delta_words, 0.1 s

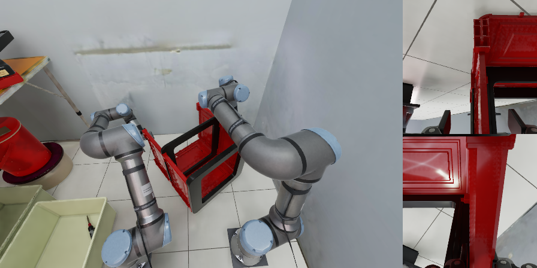R 187 697 671, 23 94 -26, 76 -1 65, 25. L -368 869 685, 54 56 -62, 75 0 66, 67. Camera 1062, -1 73 68, 100 1 0

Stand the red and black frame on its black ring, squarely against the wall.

R right 0 close 25 L right 4 down 23 near 2 tipnear 2 tipright 1 close 1
